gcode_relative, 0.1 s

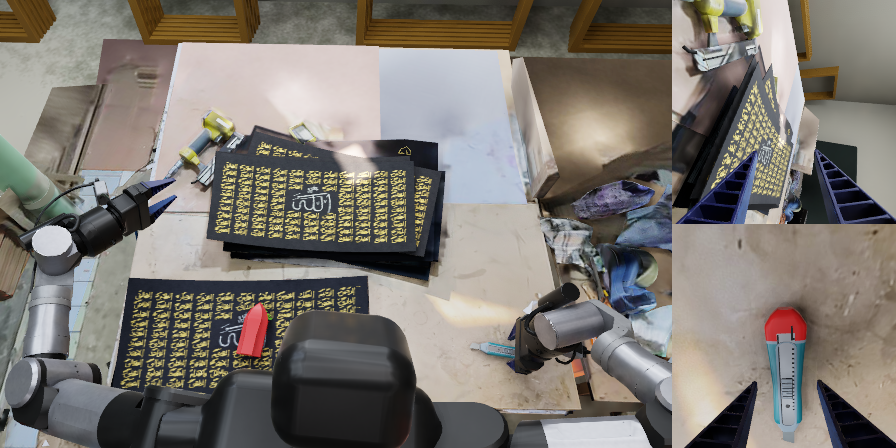R 233 -424 24, 0 0 -100, -99 12 0, 56. L 514 400 198, 79 -53 -32, 26 -19 95, 55. Camera 3 -20 1156, 42 3 -90, 7 -100 0

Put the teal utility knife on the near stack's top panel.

T1 G91 G1 X0.0 Y0.5 Z-0.7 A0.0 B0.0 C0.0 S16.5
T2 G91 G1 X0.0 Y0.0 Z0.0 A0.0 B0.0 C0.0 S56.9
